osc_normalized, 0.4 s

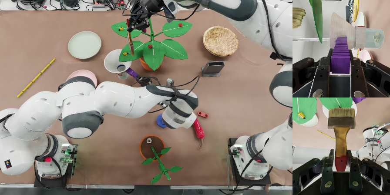R 458 96 451, -20 70 -69, -97 -26 2, 30. L 334 68 200, 69 72 -6, -3 -5 -100, 23. Camera -84 17 1053, 35 1 -94, 0 -100 -1

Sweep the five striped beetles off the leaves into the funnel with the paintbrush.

[0.002, 0.002, 0.000, 0.000, 0.000, 0.000, 1.00, -0.001, -0.003, 0.000, 0.000, 0.000, 0.000, 0.99]
